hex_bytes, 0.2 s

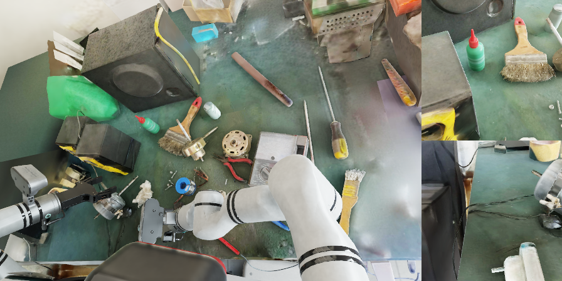R -468 705 79, -76 65 -1, -1 0 100, 18. L -595 584 188, 29 82 49, 86 0 -51, 64. Camera 731, -37 84 39, 91 40 0

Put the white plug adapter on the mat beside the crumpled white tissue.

7CF808829800800800FFF800800800800800800000
